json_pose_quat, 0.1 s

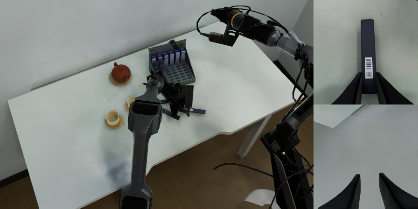R 445 -295 337, 82 -30 -49, 47 84 27, 26. L 300 -56 30, -29 -45 -85, -82 57 -2, 17. Camera -250 365 1123, 48 -25 -84, -46 -89 0
{"right": {"position": [0.445, -0.295, 0.337], "rotation": [0.503, 0.284, 0.816, -0.008], "gripper": 0.026}, "left": {"position": [0.300, -0.056, 0.030], "rotation": [0.241, 0.443, -0.853, 0.139], "gripper": 0.017}}

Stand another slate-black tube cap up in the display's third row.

{"right": {"gripper": 0.025}, "left": {"position": [0.305, -0.058, 0.061], "rotation": [0.165, 0.402, -0.891, 0.130], "gripper": 0.003}}
